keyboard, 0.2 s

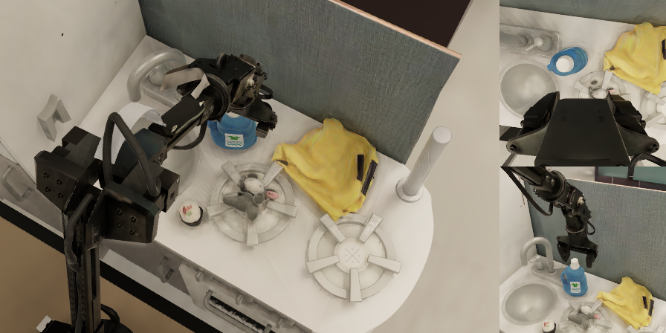R -11 822 395, 3 99 14, 93 3 -38, 56. Camera 990, 0 93 37, 100 0 0

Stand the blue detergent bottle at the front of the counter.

> a5 f5 w12 i1 l1
